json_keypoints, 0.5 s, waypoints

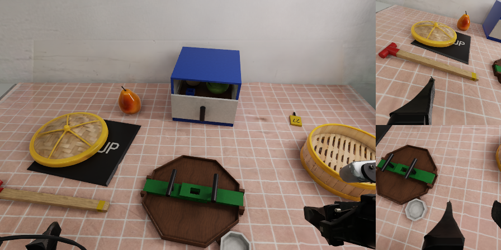R 196 -207 149, 61 22 -76, 19 -97 -13, 58. L 171 305 114, 92 3 -40, 11 -98 17, 100. Camera 15 33 510, 74 -1 -67, -1 -100 1
{"right": {"points": [122.3, -233.4, 240.3, 188.6, -169.4, 154.1, 203.0, -245.0, 144.0]}, "left": {"points": [60.8, 300.7, 162.3, 177.1, 246.0, 123.9, 164.2, 363.3, 104.2]}}

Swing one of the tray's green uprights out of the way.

{"right": {"points": [153.6, -142.9, 243.4, 212.1, -114.2, 140.0, 218.8, -160.3, 141.5]}}
